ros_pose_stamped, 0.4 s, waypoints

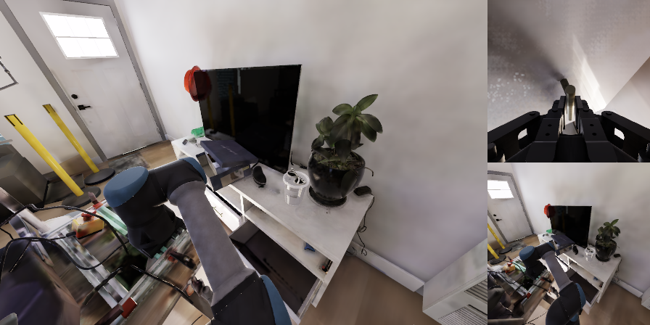R 126 -305 140, 81 53 -24, -35 12 -93, 10. Camera -124 -470 1128, 72 44 -54, 48 -87 -7
pose: {position: {x: 0.1256, y: -0.3045, z: 0.1402}, orientation: {x: -0.628, y: 0.474, z: -0.209, w: 0.581}}
gripper: {position: 0.0098}

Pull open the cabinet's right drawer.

pose: {position: {x: 0.1233, y: -0.3023, z: 0.1432}, orientation: {x: -0.627, y: 0.475, z: -0.207, w: 0.582}}
gripper: {position: 0.0277}
